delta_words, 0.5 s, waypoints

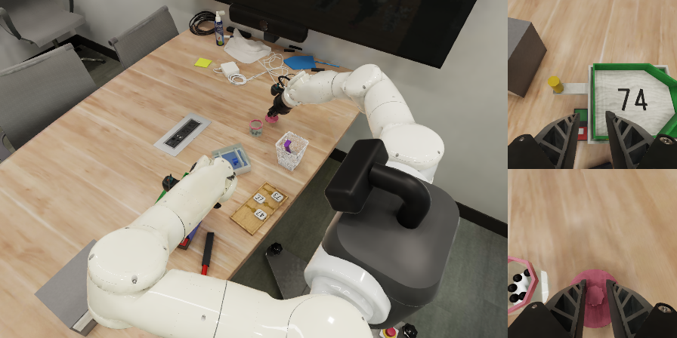R 85 901 1023, -40 83 39, 69 0 72, 17. L -218 784 474, -52 83 20, 34 -1 94, 26. Camera 956, 1 78 63, 100 -1 0

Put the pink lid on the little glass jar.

R left 9 up 77 near 23 tipnear 1 cw 8 tipright 1 close 17 L left 2 down 1 away 4 tipaway 0 open 1
